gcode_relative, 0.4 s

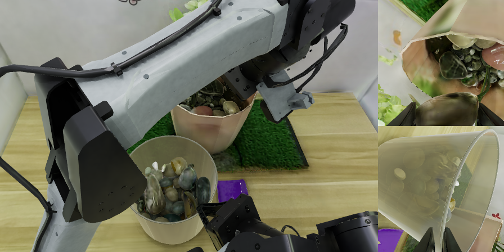R 100 50 149, 61 52 -60, 45 39 80, 10. L 332 -30 229, 58 4 -81, -53 78 -34, 50. Camera -38 96 557, 61 -5 -79, -5 -100 3

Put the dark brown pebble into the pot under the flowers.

T1 G91 G1 X0.0 Y0.0 Z0.0 A0.0 B0.0 C0.0 S5.6
T2 G91 G1 X10.3 Y-3.1 Z-6.0 A-2.6 B-2.3 C-0.6 S45.0
